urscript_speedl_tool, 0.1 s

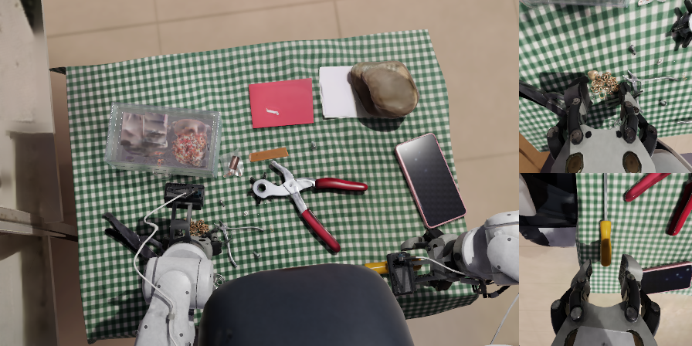R 276 1223 28, -42 90 -7, -15 1 99, 49. L -119 1289 84, 2 93 37, 100 0 -5, 51. Camera 1301, 0 99 15, 100 0 0

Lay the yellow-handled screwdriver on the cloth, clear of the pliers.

speedl(in_tool([0.000, 0.000, 0.000, 0.00, 0.00, 0.00]), a=5) # right
rq_move(148) # right
speedl(in_tool([0.015, -0.001, 0.005, 0.00, 0.00, 0.00]), a=5) # left
rq_move(155) # left
